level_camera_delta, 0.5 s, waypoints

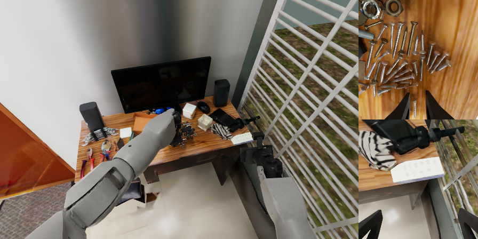R 340 734 423, 6 63 77, 99 -12 2, 89. L -31 813 498, 0 100 0, 31 0 -95, 17. Base. Camera 826, 0 77 63, 100 0 0

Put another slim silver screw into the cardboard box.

L500501503501499500501 B500500500
